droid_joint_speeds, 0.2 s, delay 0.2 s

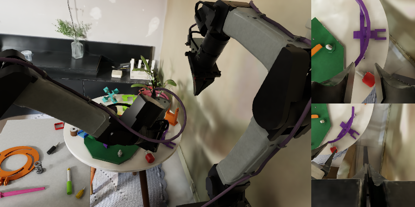R joints 2 78 85 -72 1 1, 270 -302 238, 42 0 -91, 1 -100 0, 1. L joints -70 119 75 9 -24 -15, 241 -175 69, 64 -56 -53, -67 -75 -1, 34. Camera -269 -20 560, 80 -24 -55, -21 -97 11

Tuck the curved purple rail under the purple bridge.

[0.00, 0.00, 0.00, 0.00, 0.00, 0.00, 0.98, 0.01, 0.01, 0.00, 0.02, 0.03, 0.02, 0.61]
